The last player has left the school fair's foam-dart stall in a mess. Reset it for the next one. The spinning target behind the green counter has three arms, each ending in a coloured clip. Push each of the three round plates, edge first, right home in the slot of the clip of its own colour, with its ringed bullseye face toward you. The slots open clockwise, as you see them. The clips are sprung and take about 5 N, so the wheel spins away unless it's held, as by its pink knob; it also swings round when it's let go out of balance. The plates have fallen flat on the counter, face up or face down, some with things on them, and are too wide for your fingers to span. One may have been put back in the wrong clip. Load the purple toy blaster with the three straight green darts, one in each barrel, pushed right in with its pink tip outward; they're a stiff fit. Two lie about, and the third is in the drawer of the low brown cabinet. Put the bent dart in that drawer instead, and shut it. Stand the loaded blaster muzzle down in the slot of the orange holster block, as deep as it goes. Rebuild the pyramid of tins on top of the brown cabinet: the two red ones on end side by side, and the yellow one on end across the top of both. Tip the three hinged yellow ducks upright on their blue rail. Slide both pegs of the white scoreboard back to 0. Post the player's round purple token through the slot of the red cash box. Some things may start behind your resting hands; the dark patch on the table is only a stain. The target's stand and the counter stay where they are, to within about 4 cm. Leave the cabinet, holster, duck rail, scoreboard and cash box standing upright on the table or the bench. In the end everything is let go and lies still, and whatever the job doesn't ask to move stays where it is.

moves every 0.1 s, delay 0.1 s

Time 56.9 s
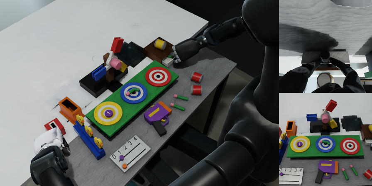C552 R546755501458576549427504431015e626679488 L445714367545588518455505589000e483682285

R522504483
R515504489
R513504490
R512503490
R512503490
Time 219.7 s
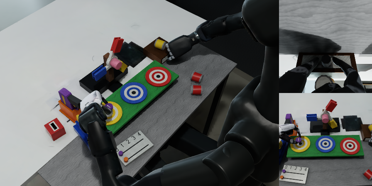C552 R539757508460578548428505431026e614681487 L471734422562574526455506589030e487722334

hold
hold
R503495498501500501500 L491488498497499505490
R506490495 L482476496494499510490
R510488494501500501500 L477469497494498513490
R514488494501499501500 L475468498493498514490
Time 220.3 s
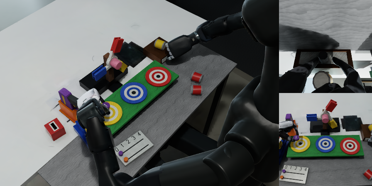C552 R538753506457576548428504430026e616679487 L467729421556579523453507588028e484717334

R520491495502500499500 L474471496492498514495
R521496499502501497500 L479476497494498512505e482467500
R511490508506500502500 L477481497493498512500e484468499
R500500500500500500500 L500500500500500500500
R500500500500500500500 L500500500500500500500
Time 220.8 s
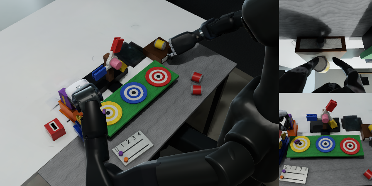C552 R538745505451571551429501430026e621675488 L458718419540590516450507586014e476703335

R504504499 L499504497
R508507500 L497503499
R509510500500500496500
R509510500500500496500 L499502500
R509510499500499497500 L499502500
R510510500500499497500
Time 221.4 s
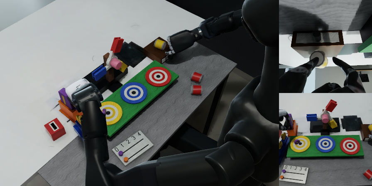C552 R536744505450570551429500430026e621674488 L458719419541590516450508586014e476703335

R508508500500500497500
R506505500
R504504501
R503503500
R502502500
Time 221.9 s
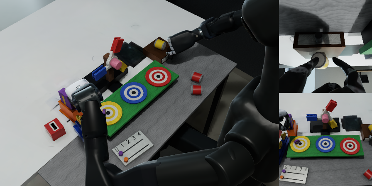C552 R537744505450570552429501430026e621674488 L458719418540590516449508586014e476703335

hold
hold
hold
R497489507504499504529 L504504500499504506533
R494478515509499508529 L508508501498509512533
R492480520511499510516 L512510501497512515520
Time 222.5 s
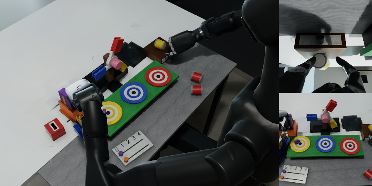C552 R538744506449568553430503429044e622675488 L458720419536592513451506587032e476703335

R492487521512499510505 L512512500497512515506
R493498517509499509500 L512512500497512515500
R495509510506499506500 L512513500497512515500
R495514506505499505500 L512513500497511515500
R493514505505498505500 L513513499497511514500
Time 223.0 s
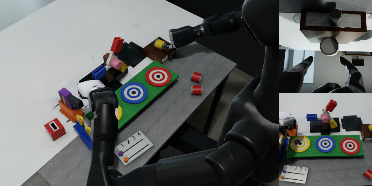C552 R535740516440550562430505429051e622678488 L462724420511599504468499595041e477705333

R495510501502499503500 L513513499497512514500
R496507498e501513497 L513512500497512515500
R497502497e503509498 L513512500497512515500
R501505498 L514513500497512514500e500499494
R502506499 L512512499497511513500e499498494
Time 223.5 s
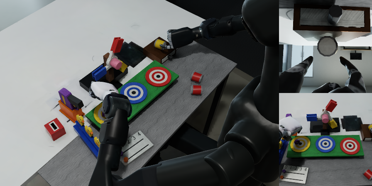C552 R533741517436544563431504428051e620683487 L466729420485599500487498599041e478707331

R500502499 L510511498497509511500
R498499500 L508509499497508509500
L506506499498505505500
L506505499499504505500
Re504506499 L506505500499505507500
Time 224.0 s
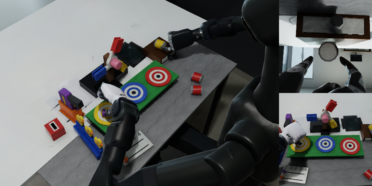C552 R534743517437546563431505428051e621684487 L469733420470595499499501600041e478707329

Re504506499 L508507500498507507500
R503504500 L508507500498507506500
R503505500 L505504500499504503500
R499497501 L503503499
R498496501
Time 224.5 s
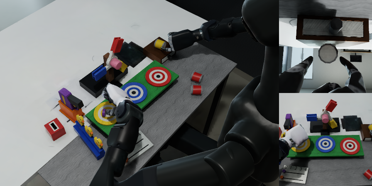C552 R534744516437546563431505428051e621685487 L471734421460591500506503600041e478708329

R499498500
hold
hold
hold
hold
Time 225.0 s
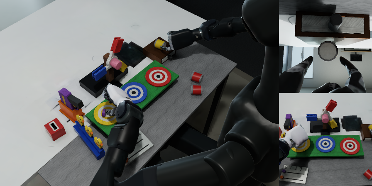C552 R533743517437545563431504428051e621685487 L471735421460592500507503600041e478708328

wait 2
L496503499
L491507499500498499500
L487510497499497499500
L487511497499497499500
L491507498
L493507499
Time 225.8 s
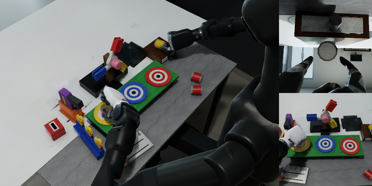C552 R533743516437545563431504428051e621685487 L468738420461592499505503600041e478708327

L493506499500499499500
L495506499
L496506499
L497507500
L496508500
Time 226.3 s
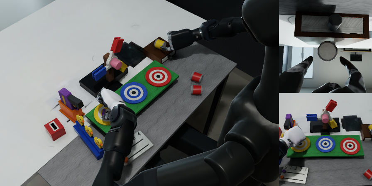C552 R533743516437545563431504428052e621685487 L466740420461592499504503600041e479709326

L497509500
L498506500
L499503500
hold
hold
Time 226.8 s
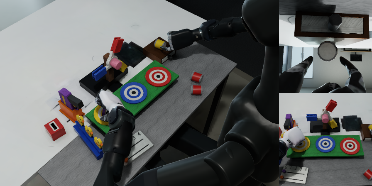C552 R533743516437545563431504428052e621685487 L464742420461592499504503600041e479709326

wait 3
L502500500
L504500500
L503500500
L502501500
L501501499500499500471
L500501499500499500471
L501501500500499500486
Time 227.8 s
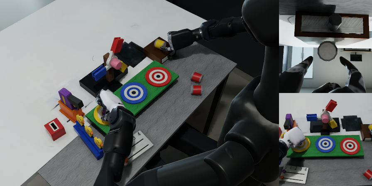C552 R533743516437545563431504428052e621685487 L465742420461592499504503600032e479710326

L500500500500500500492
L501500500500500500492
L500500499500500500492
L500495499
L500490499
L499476500
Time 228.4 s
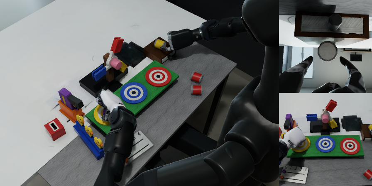C552 R533743516437545563431504428052e621685487 L465742420461592499504503600029e479710326

L498463501
L495468503
L496482503502500502490
L498494501
L499498500
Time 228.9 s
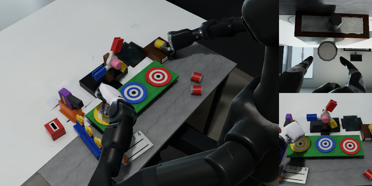C552 R533743516437545563431504428052e621685487 L465733420461592499503502600029e477705327

hold
hold
L494488487501493497490
L489478474502486494490
L480474472504483493490
L476478475504483493490
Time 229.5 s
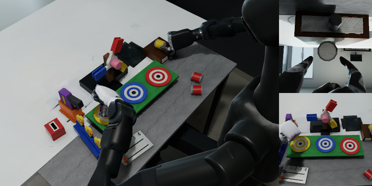C552 R533743516437545563431504428052e621685487 L463728414468595496492502600029e476703325

L470488480503482492490
L466494484503482492490
L462501489502483492490
L460504491502483493490
L471504495502488495490
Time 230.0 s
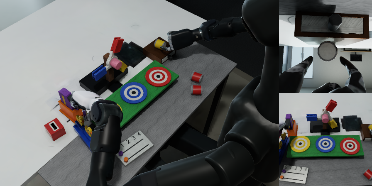C552 R533743516437545563431504428052e621685487 L448725405482598493465500594029e475701321

L473505499502489495490
L469508502502489495490
L469508503503489495490
L470510506503490495490e502508518
L468513509503491495490e503508522
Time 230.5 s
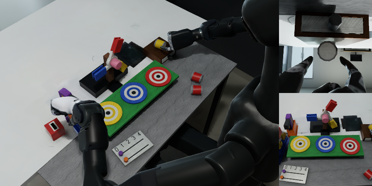C552 R533743516437545563431504428052e621685487 L434730403493599492447503585029e475701324

L472513509502492496490
L474513508501493497490
L476511509502494498490
L479510508502494498490
L486507507501496498490
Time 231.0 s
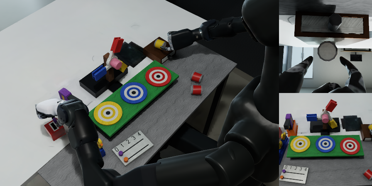C552 R533743516437545563431504428052e621685487 L421737406500600495437504578029e476703333

L490507506
L492507505501499500490
L494508504
L495508503500499500490
L497504503
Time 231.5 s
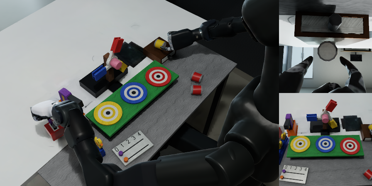C552 R533743516437545563431504428052e621685487 L417741407502600496434505575029e476703337

L498504503
L499505503e504506506
L499507503e504507506
L501508503
L500507500
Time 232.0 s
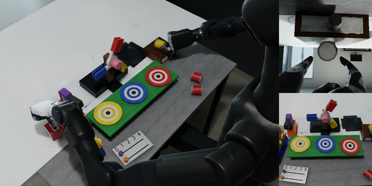C552 R533743516437545563431504428052e621685487 L416742408501600496434504575029e477705339

L500504500
hold
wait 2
L500503501
L501506500
L501507500
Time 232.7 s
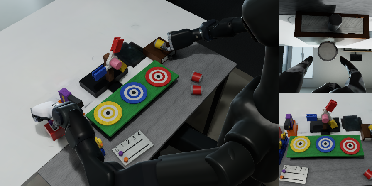C552 R533743516437545563431504428052e621685487 L416744408502600496434504575029e477706339

L501507500
L501507500
L501507500
L501505500
L500503500
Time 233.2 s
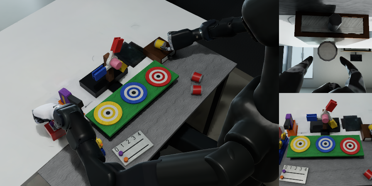C552 R533743516437545563431504428052e621685487 L416746408502600496434504575029e478707339

L499503499495500505490
L498503498491500511490
L502503501489500513490
L505503504489501512490
L506503504489501512490
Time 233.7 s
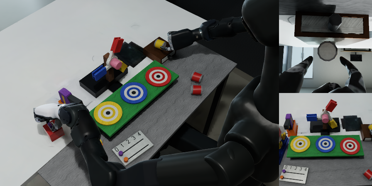C552 R533743516437545563431504428052e621685487 L414747407487598484433503574029e479708340

L505502504489501513490
L505502504494501507490e508511509
L504504504e508512507
L503504502
L502505500
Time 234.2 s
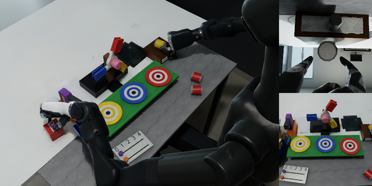C552 R533743516437545563431504428052e621685487 L415747408473593474434502575029e481711343

L501503499
L501502499
hold
hold
R499503502 L500501500500500500523
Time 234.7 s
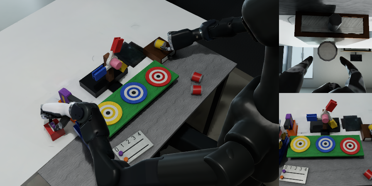C552 R533743516437545563431504428052e621685487 L415748408474593474433502575029e482712344

R497506503 L500501500500500500523
R495509504 L501501500499500500512
R493511501 L500500500500499500505
R494511500 L501489501
R494510500 L502478502e499497503
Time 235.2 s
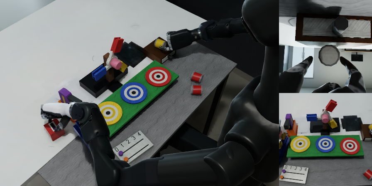C552 R532746519438545564430505428052e618688486 L416748407475593473433503574039e482712344

R494509500 L501481503e500499503
R494508500 L499487504
R496506499500500500468 L501496503
R498503498500500500468 L501499502
R499501498500500500485 L500499501
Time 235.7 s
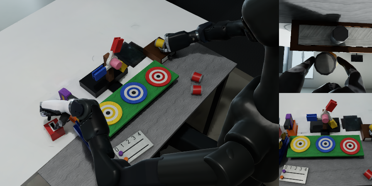C552 R530749520438545564430505428042e615691485 L416744407475593474433503574039e482712344

R499501499500500500487 L500498501
R500501499500500500487
R500501499500500500487
R500493499
R500485500
R500485500
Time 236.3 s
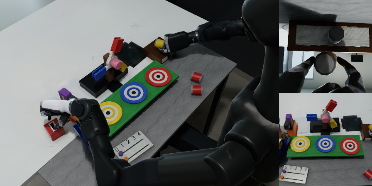C552 R530748518437546563431505428042e616690485 L416743408475593474433503574039e482712344

R501483505e508493503
R501483505e508494503
R502486503
R503492503
R502491503
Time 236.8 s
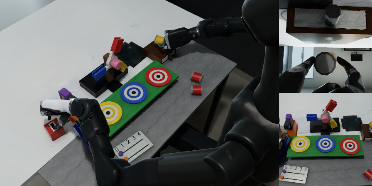C552 R530743518437545563431504428042e618688486 L416743408475593474433503574039e482712344

R500490503
R500488503
R500488503
R500488503 Le503504502
R500491504 Le503504502
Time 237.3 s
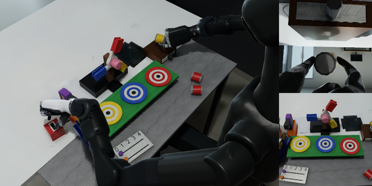C552 R530740518437546563431504428042e620685486 L416743408474593473433503574039e482712344

R500494503 L501502501
R500495503 L501503500
R500496502 L501502499
R500496502 L501502499
R500496502 L500502499
R500497502
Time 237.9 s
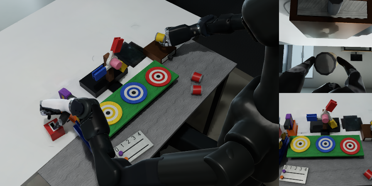C552 R530738519437545563431505428042e620684487 L416743408474593474433502574039e482712345

R499498501
hold
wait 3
R503499499495503499490 L500486495500501501500
R506498498491507498490 L499472490
R509496498490507497490 L497463487
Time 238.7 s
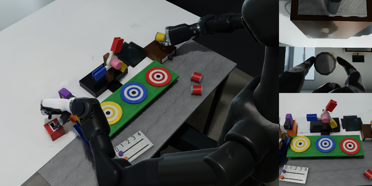C552 R531738518440549563428503430042e621683487 L417741408474593473434503575039e482712344

R511494499488509497490 L498468487503506505500
R513494500487511496490 L503472492506513509500
R513494499486511496490 L508485492506515510500
R514494499486511496490 L509496489504514510500
R514494500486512496490 L511499490504515509500
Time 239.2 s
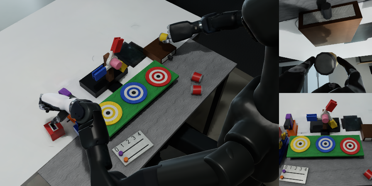C552 R535737516455567559417493445042e626680488 L418727405460591486447490584039e480711332

R514495499486512496490 L511499490505515509500
R513497499486511496490 L510497489505515510514
R513498498486511496490 L511498489504515509514
R513498499486512496490e505486501 L513497489504514509509
R513498498486512496490e504485501 L514495489505514510500
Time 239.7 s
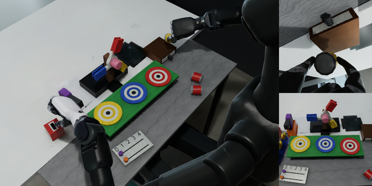C552 R541736514472585545407487467042e630676488 L424724404444583508475475593049e483713315

R511495501487511496490 L518493489505514510500
R508491502487512498490 L521493487504514509500
R511497501487512497490 L524490487504515510500
R513501499486511496490 L526488486505514510500
R513502499486511496490 L528486485505514509500
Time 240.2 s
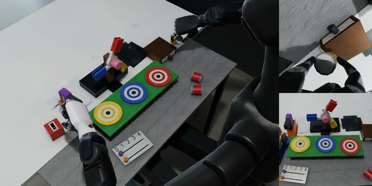C552 R546735512487596526401489490042e632672488 L435718402436570531506464593049e487712301

R513502500486512496490 L531486486505514509500
R508500502492508497490 L519491489502508506500
R508501502493507498490 L519492490502508505500
R508502501490509498490 L526486490504511507500
R508502503491508497490 L523487491503509507500
